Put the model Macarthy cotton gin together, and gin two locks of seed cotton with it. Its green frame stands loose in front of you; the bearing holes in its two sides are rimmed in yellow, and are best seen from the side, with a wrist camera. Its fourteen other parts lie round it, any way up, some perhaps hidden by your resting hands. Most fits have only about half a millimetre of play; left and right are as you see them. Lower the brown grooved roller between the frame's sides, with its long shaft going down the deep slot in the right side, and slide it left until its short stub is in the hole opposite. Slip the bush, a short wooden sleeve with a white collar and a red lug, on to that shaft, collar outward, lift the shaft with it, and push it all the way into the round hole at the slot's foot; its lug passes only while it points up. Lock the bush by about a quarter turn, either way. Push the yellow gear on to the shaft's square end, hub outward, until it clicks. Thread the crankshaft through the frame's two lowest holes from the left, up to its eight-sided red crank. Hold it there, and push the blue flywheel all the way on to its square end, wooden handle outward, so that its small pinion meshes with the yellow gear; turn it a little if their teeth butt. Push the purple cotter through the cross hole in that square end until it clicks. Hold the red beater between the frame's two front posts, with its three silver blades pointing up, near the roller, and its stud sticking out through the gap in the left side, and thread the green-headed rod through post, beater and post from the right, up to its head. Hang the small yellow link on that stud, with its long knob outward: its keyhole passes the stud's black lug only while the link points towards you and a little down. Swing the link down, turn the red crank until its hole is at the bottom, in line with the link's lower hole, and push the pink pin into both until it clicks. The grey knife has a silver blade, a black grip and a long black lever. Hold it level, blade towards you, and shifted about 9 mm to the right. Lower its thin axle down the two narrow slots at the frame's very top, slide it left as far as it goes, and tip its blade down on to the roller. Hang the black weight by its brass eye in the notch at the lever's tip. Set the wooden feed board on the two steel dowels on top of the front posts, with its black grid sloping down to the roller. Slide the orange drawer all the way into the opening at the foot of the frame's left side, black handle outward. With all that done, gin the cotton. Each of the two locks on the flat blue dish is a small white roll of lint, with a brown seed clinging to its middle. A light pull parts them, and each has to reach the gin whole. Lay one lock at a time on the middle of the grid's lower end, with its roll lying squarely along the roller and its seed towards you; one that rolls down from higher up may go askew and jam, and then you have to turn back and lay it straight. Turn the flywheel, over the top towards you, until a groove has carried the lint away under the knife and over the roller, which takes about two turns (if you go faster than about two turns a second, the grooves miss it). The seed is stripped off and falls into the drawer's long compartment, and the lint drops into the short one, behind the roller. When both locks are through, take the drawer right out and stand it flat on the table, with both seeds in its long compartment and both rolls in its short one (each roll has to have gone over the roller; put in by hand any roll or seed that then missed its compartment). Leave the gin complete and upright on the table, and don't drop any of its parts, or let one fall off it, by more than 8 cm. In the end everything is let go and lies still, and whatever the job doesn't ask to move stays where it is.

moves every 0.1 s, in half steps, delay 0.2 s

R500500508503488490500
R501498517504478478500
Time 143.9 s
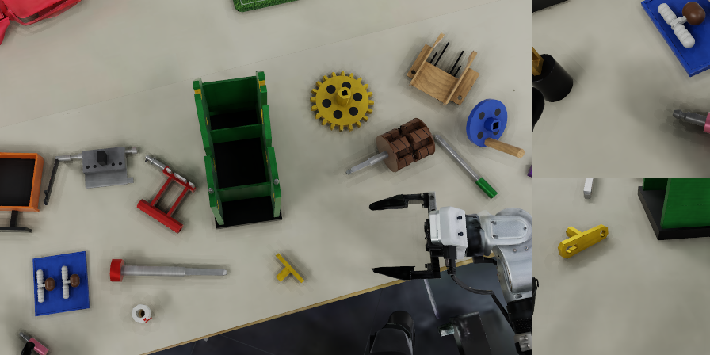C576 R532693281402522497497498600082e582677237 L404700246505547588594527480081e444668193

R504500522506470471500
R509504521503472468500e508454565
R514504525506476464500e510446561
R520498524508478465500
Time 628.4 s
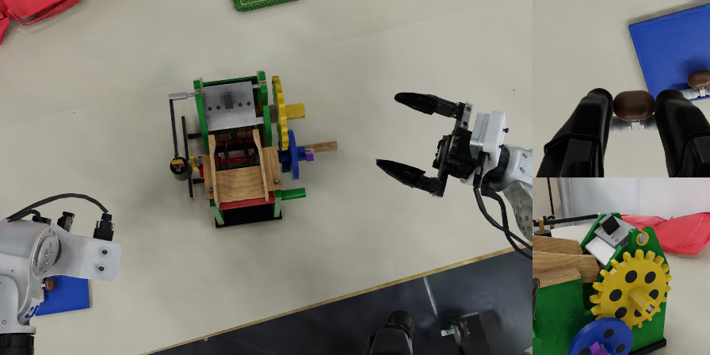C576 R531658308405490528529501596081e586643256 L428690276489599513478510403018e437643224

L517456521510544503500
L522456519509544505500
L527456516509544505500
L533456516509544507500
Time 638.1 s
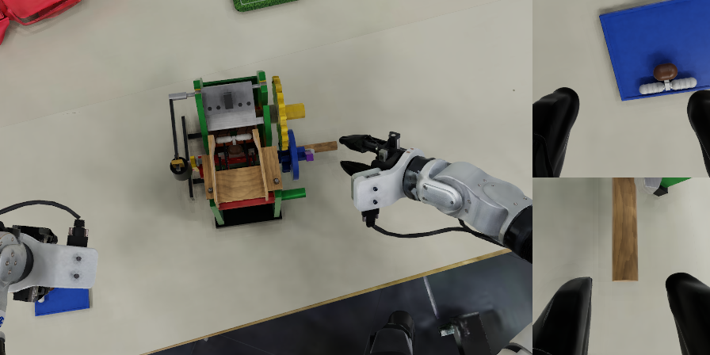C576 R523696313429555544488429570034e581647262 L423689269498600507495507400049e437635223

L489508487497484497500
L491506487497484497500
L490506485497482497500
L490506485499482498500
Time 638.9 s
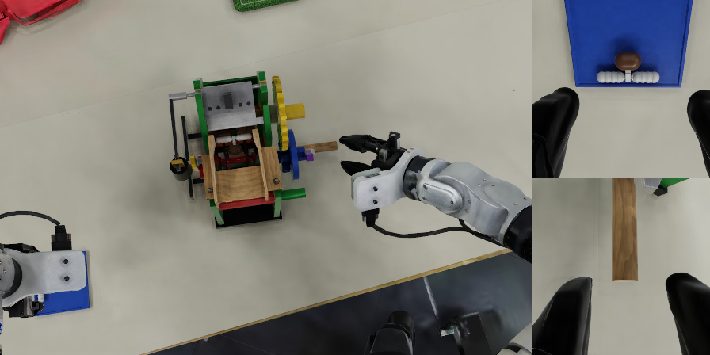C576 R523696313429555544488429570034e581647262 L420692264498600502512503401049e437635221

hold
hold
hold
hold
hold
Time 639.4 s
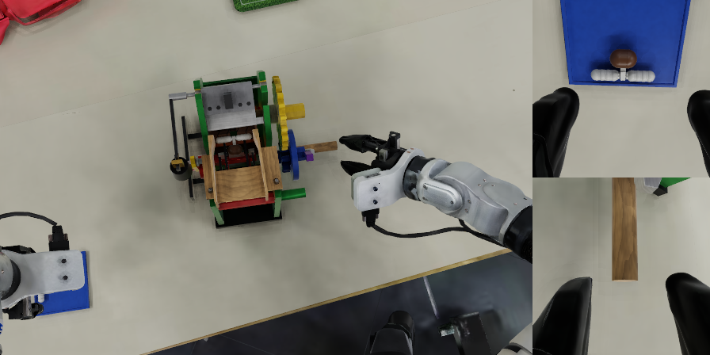C576 R523696313429555544488429570034e581647262 L419693264499600502515502401049e437636221

hold
hold
hold
hold
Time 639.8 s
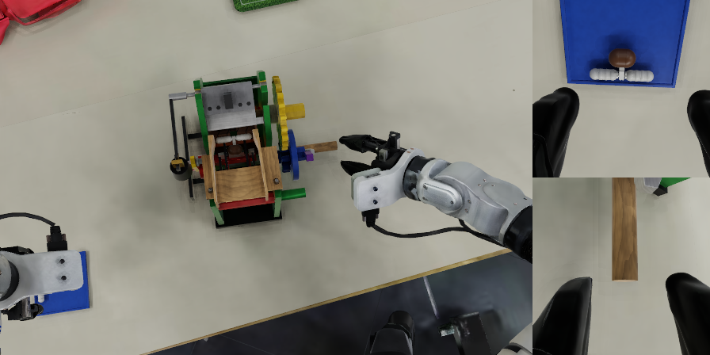C576 R523696313429555544488429570034e581647263 L419693263499600502516502401049e437636221

R488510507
R475520514
R471526521
R473526523498502499500
R478520519
R485516515
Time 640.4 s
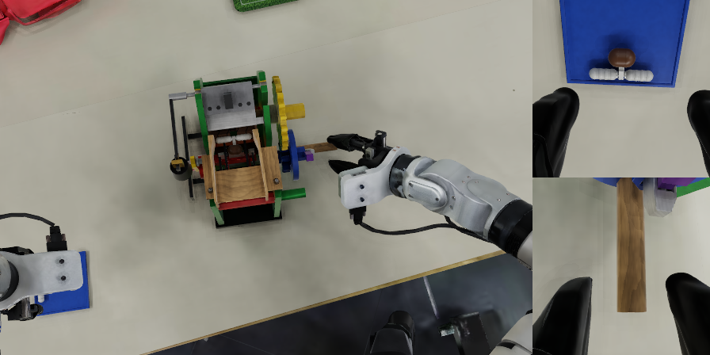C576 R518699315428555543488430570034e578650265 L419693263499600502516502401049e437636221

R492508506
R495504503
R496500499500498500465
R496500499500498500465
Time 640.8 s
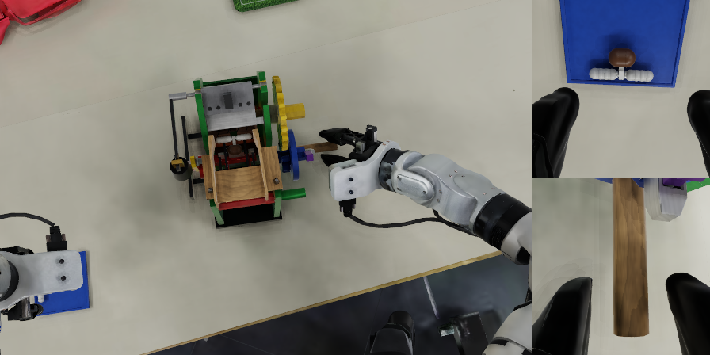C576 R517701317429555544489430570034e576652267 L419693263499600502516502401049e437636221

R495500496500498500479
R495500496500498500487
R497500497500500500487
R498500499500500500487
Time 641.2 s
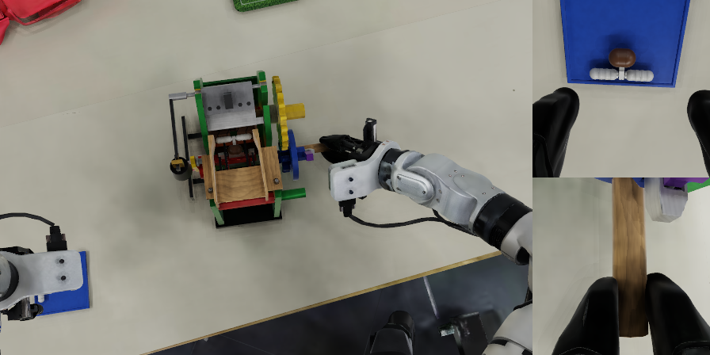C576 R516701317429555544489430570013e575652267 L419693263499600502516502401049e437636221

R498498506
R497494512
R495486517
R494480519
R493470517
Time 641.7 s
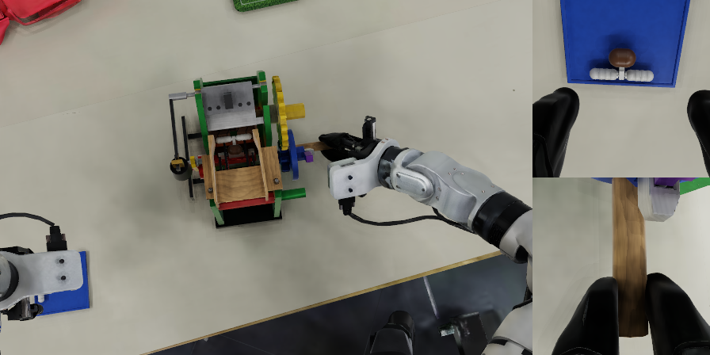C576 R516700318429556543487430570013e575652268 L419693263499600502516502401049e437636221

R493460517
R495454509
R499454502
R499458489
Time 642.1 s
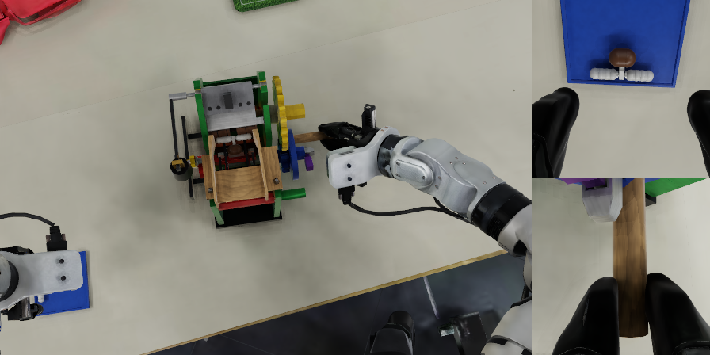C576 R516696321430556544487430570013e575650268 L419693263499600502516502401049e437636221

R499460481
R500466471
R501474467
R502484463
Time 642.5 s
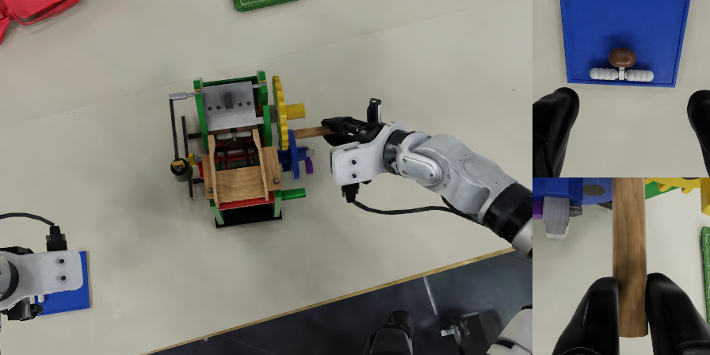C576 R516689319430556544488429570013e577646266 L419693263499600502516502401049e437636221

R501492461
R501502459
R503508459
R502518463
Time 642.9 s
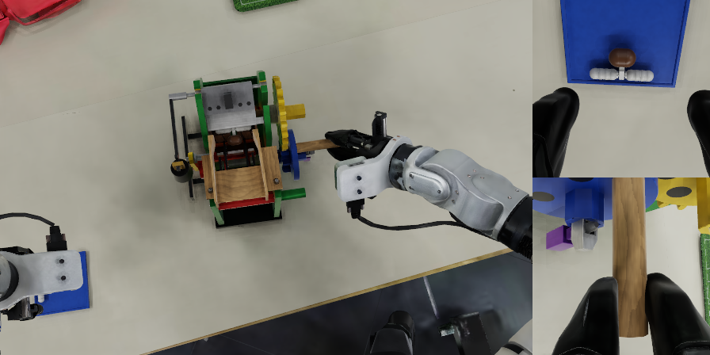C576 R517687313430556544488429570013e581643263 L419693263499600502516502401049e437636221

R502524470
R500530477
R501536482
R501540490
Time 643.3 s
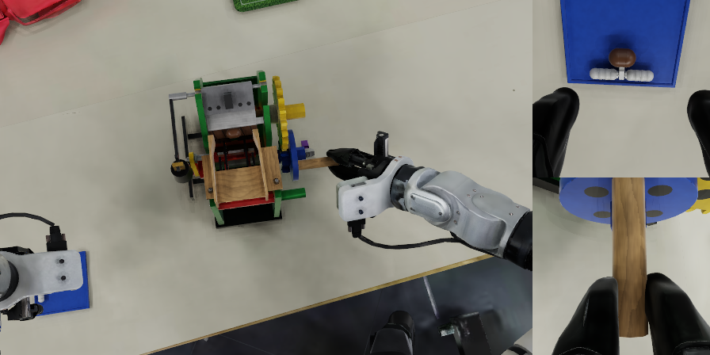C576 R518691308429555545489429570013e582644262 L419693263499600502516502401049e437636221

R499538496
R500528500
R500518500
R499514502
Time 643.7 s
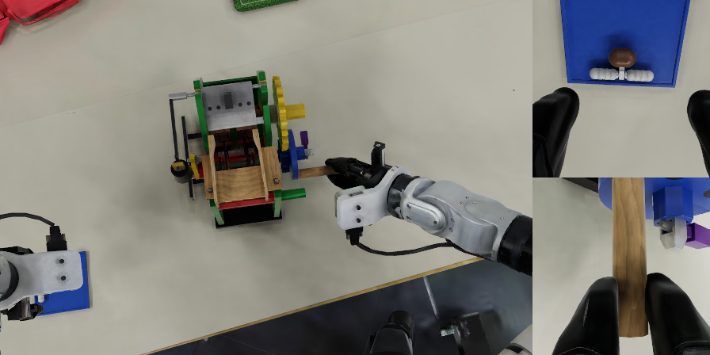C576 R518697307429555544489430570013e581646262 L419693263499600502516502401049e437636221

R499514504
R498516506
R498516508
R498516506
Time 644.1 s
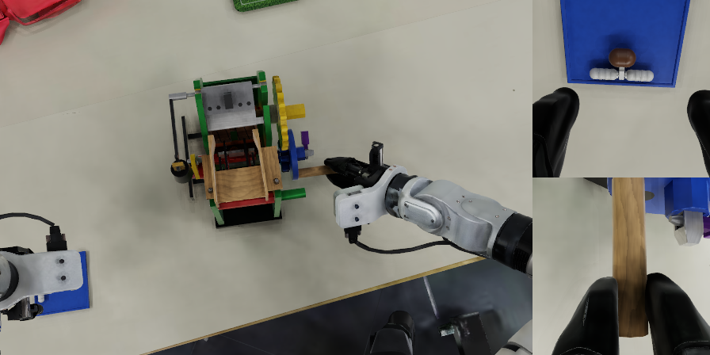C576 R518699308429555544489430570013e581648263 L419693263499600502516502401049e437636221

R499510502
R500506500
R501504498
R501504496
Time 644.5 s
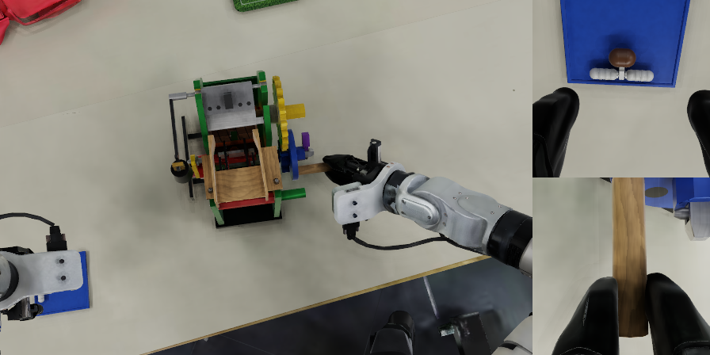C576 R518700309429555544489429570013e580649264 L419693263499600502516502401049e437636221

R499504496
R499502496
R499502496
R499502496
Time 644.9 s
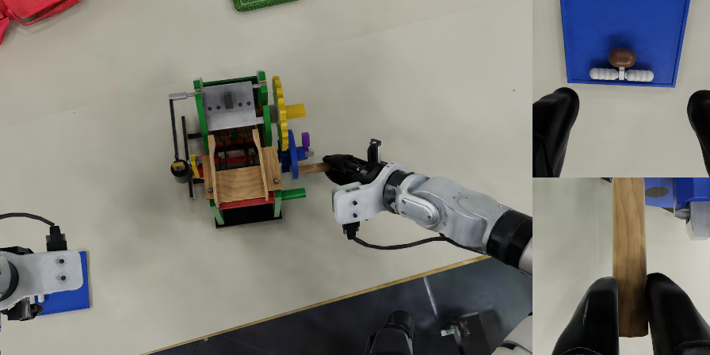C576 R518700309429555544489429570013e580649264 L419693263499600502516502401049e437636221

hold
hold
hold
R499508510
R497514524
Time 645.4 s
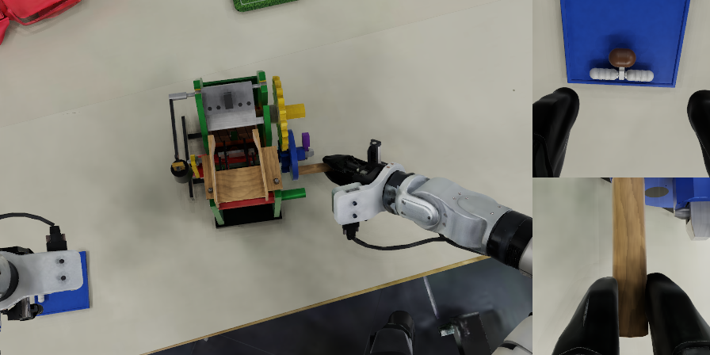C576 R518700309429555544489429570013e579649264 L419693263499600502516502401049e437636221

R496512536
R493506540
R495494540
R493488540
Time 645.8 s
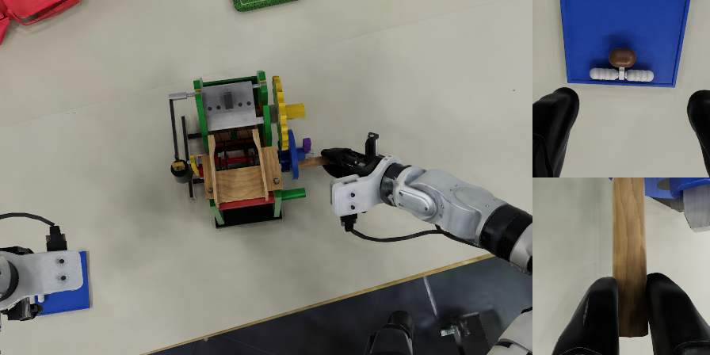C576 R517702314429555544489429570013e577651266 L419693263499600502516502401049e437636221

R496478536
R496470534
R495460526
R493450523
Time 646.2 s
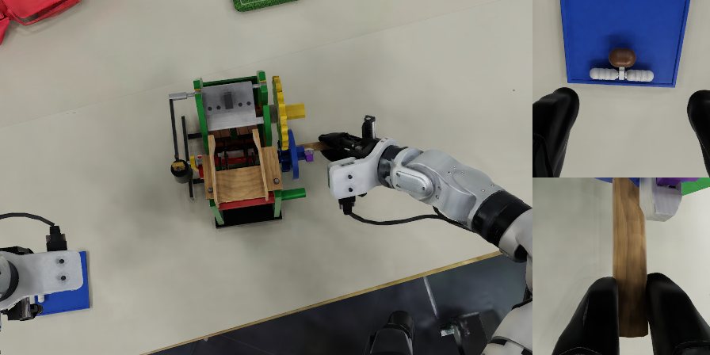C576 R516701318429557542486431571013e575652268 L419693263499600502516502401049e437636221

R498446514503504505490
R498442506503502505490
R496446491503500505490
R499456481
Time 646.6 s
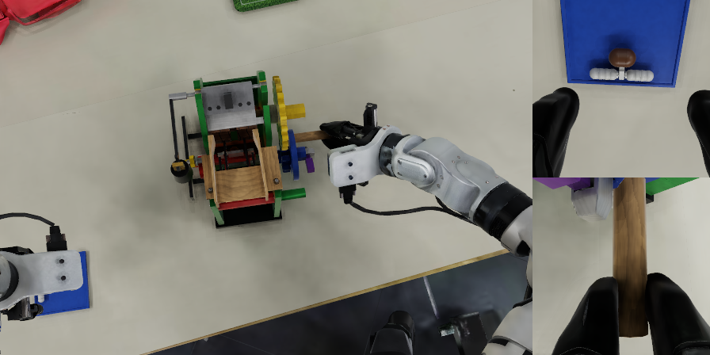C576 R516694321430556544488430570013e575649268 L419693263499600502516502401049e437636221

R499468473
R502476470
R502486465
R502494463
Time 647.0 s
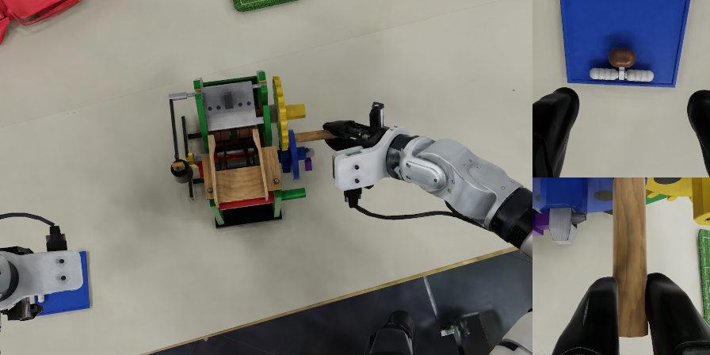C576 R517688316429555544488429570013e579645265 L419693263499600502516502401049e437636221

R504504466
R505510468
R503518474
R502522478
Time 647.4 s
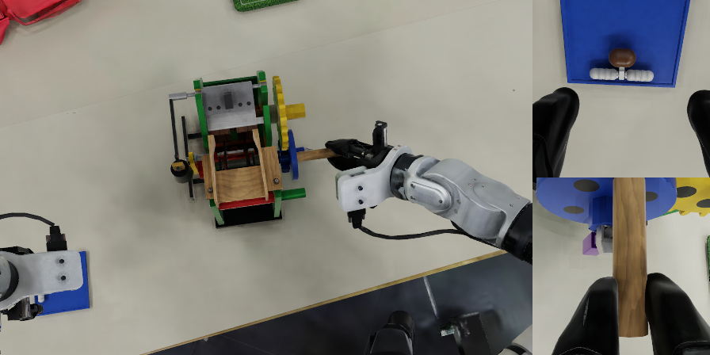C576 R518689309429556543487430571013e581643262 L419693263499600502516502401049e437636221

R501526488
R500532492
R498538499
R498538506
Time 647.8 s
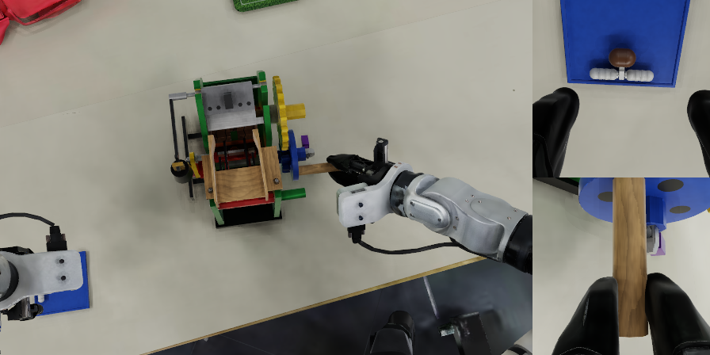C576 R518693307429555544489430570013e582645262 L419693263499600502516502401049e437636221

R498536516
R497532524
R498524530
R498518530
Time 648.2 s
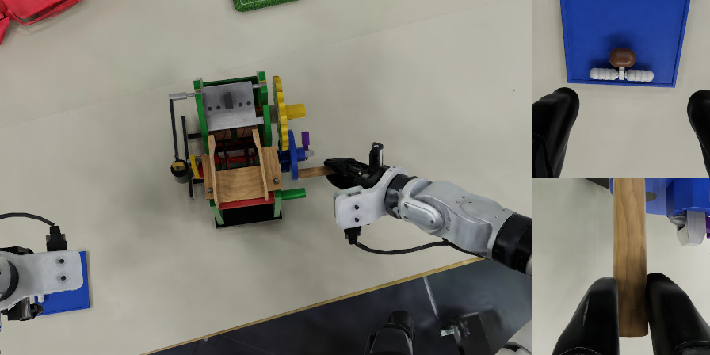C576 R518699308429555544489430570013e580648263 L419693263499600502516502401049e437636221

R499510527
R498504522
R496500520
R498498520
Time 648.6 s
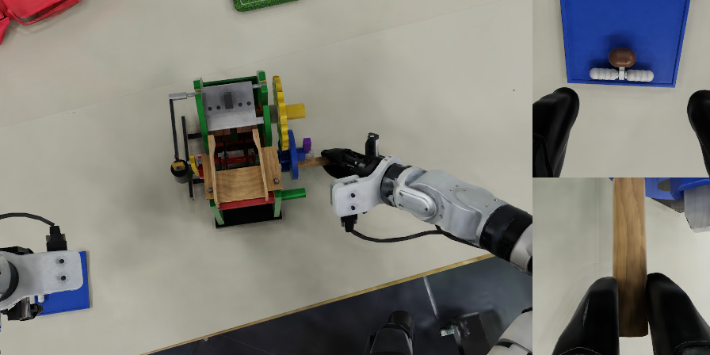C576 R517702313429555544489430570013e578651265 L419693263499600502516502401049e437636221

R499498518
R497496518
R498494520
R497494518
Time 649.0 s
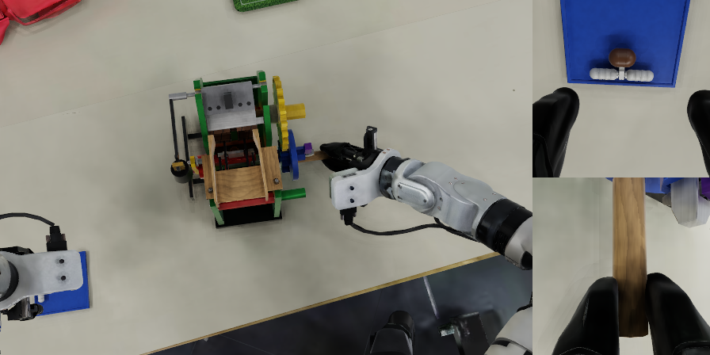C576 R517702315429555543488430570013e577652266 L419693263499600502516502401049e437636221

R498496514
R499496510
R498496508
R496496505
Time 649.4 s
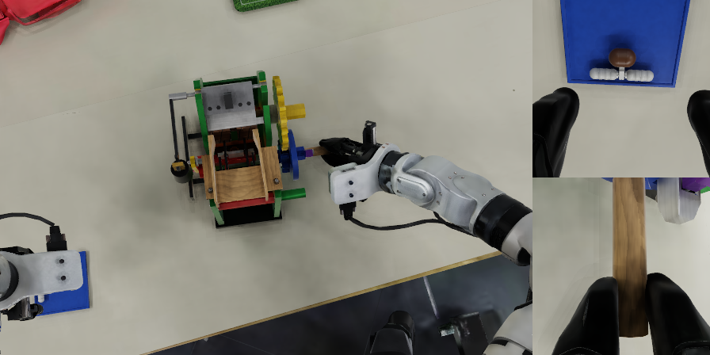C576 R517702316429556543487430570013e576652267 L419693263499600502516502401049e437636221

R498496506
R500496506
R500498506
R499498504
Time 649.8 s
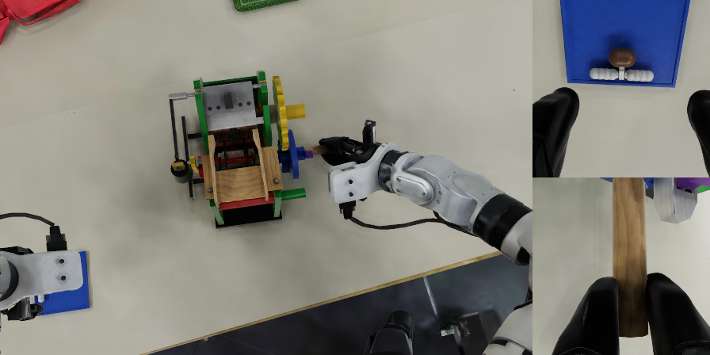C576 R516701317429556543488430570013e576652267 L419693263499600502516502401049e437636221

hold
hold
hold
L504502499497502510500
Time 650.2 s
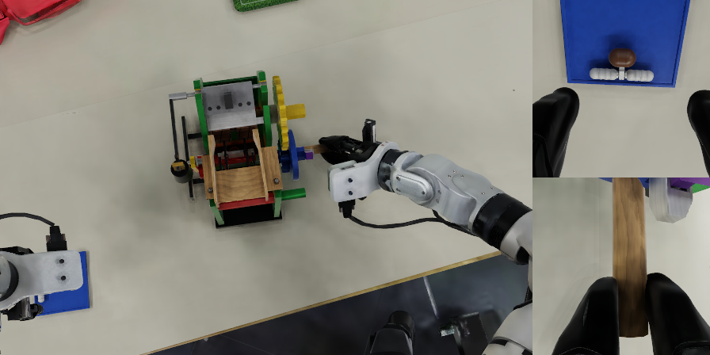C576 R516701317429556543488430570013e575652267 L419693263499600502516502401049e437635221

L511502499496504520500
L509502498497504518500
L509504498496504520500
L510504501495504524500
L508502500496504520500
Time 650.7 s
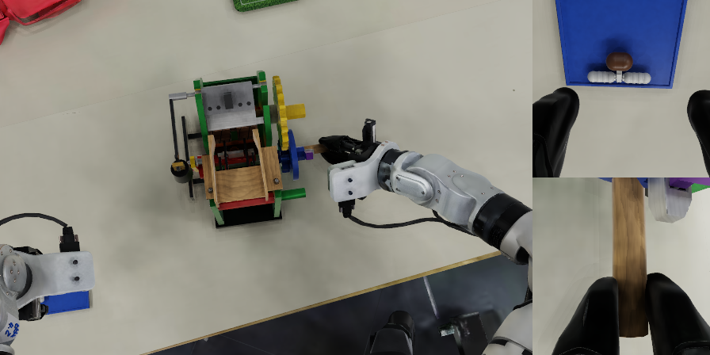C576 R516701317429556543488430570013e575652267 L421693263491600500515502401049e437635220

L502500501499502512500
hold
L499498504
hold
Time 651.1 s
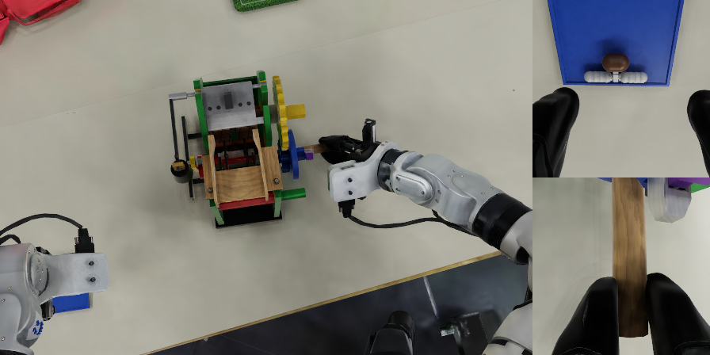C576 R516701317429555544488430570013e575652267 L422693263483599498514501401049e437634220

hold
hold
hold
hold
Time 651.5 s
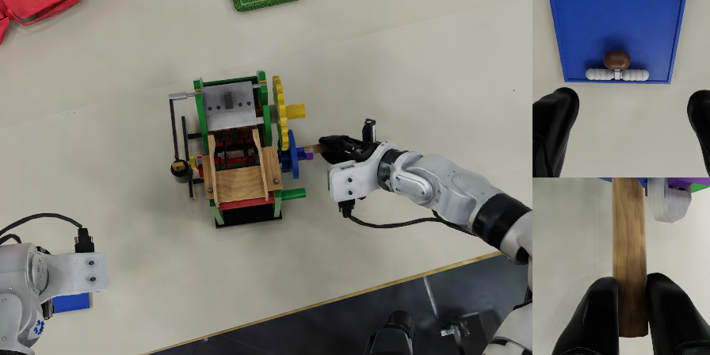C576 R516701317429555544488430570013e575652267 L422693263483598499514501401049e437634220

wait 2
L486524506501500498495
L476542510499498498495
L477542508499498498495
L480536503501496498495
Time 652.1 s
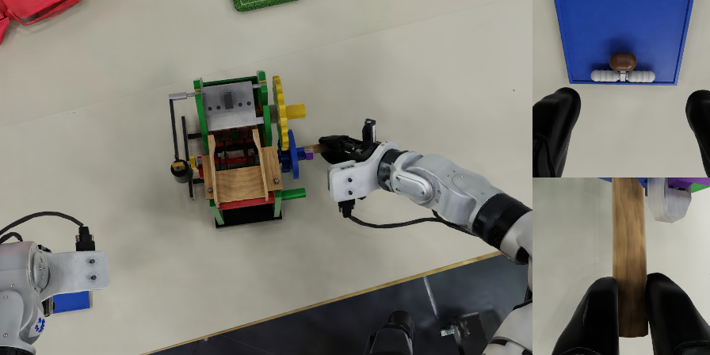C576 R516701317429555544488430570013e575652267 L421697265482598499512501401045e437635221

L488534499501496498495
L490536497499496498495
L492528498499496498495
L492524498
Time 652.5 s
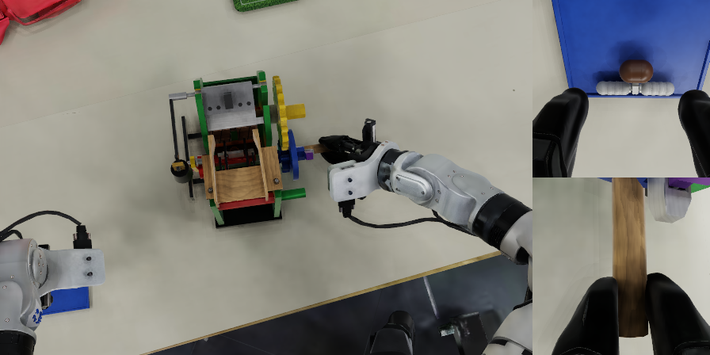C576 R516701317429555544488430570013e575652267 L418703266482598499513501401039e437638225

L495516496
L497516495
L498518493
L500514494
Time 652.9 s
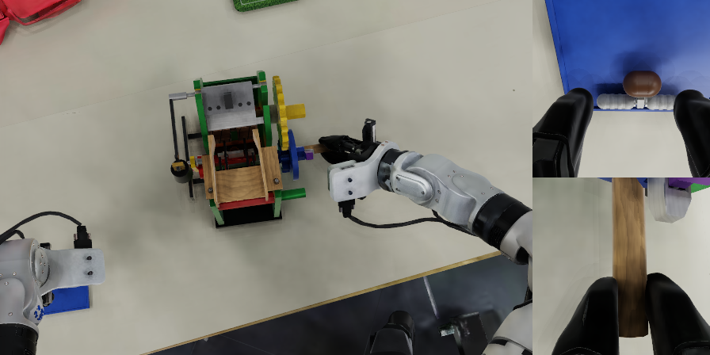C576 R516701317429555544488430570013e575652267 L417705266482598499513501401036e437640226

L497514495
L497516495
L497512495
L500506494
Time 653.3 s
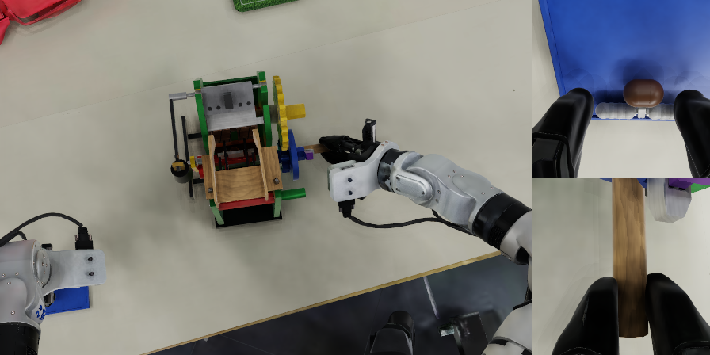C576 R516701317429555544488430570013e575652267 L417708266482598499513501401036e438641227

L500504494
L502504494
L500504494
L500504494
L499502496
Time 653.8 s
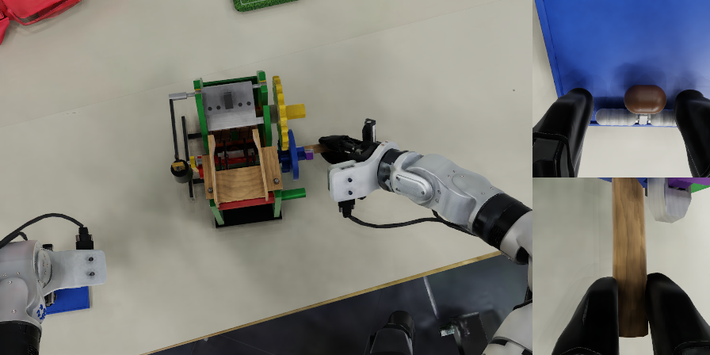C576 R516701317429555544488430570013e575652267 L417709266482598499513501401036e438642227

hold
hold
hold
L499500498500500500495
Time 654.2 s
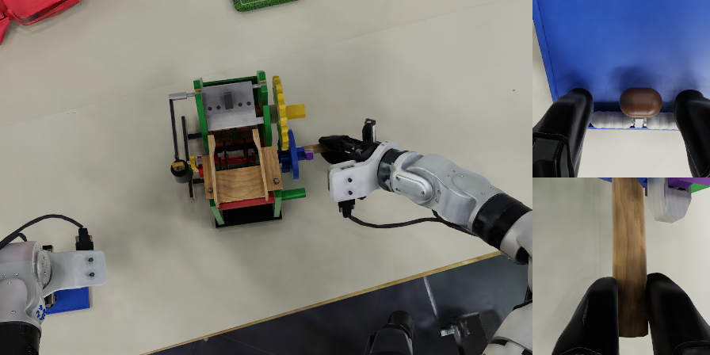C576 R516701317429555544488430570013e575652267 L417709265483599498514501401036e438642227

L499500498500500500495
L500500500500500500495
L502500501500502500495
L502500501500500500495
L502500501500502500495
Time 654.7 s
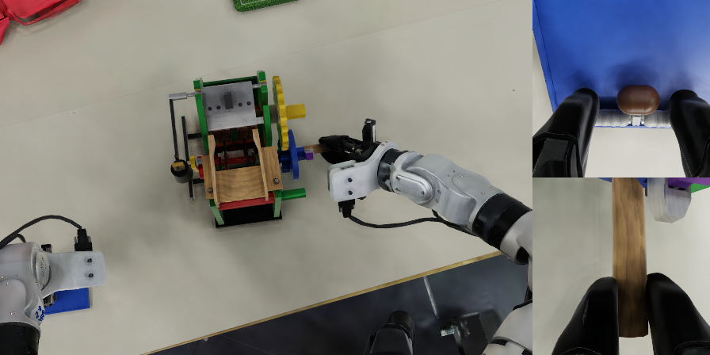C576 R516701317429555544488430570013e575652267 L417709265483599498514500401029e438642227

L500500500500500500495
L500500500500500500495
L500500500500500500495
L500500500500500500495
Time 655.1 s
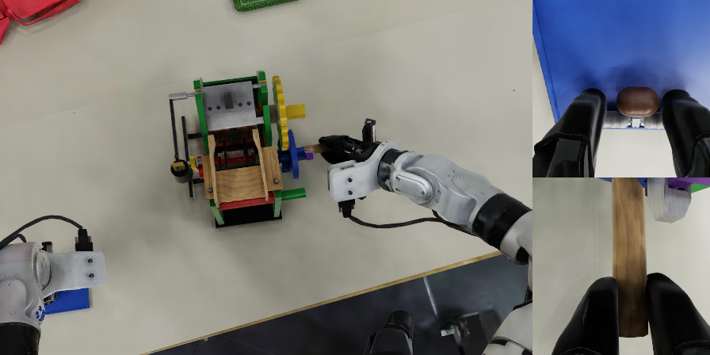C576 R516701317429555544488430570013e575652267 L417709265483599498514500401023e438642227

L500500500500500500495
L500500500500500500495
L500500500500500500495
L500500500500500500495
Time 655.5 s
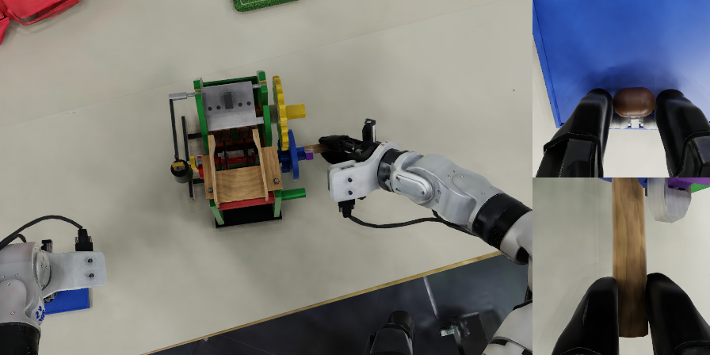C576 R516701317429555544488430570013e575652267 L417709265483599498514500401018e438642227

L500490500500500500508
L500480500
L499458502
L499440504
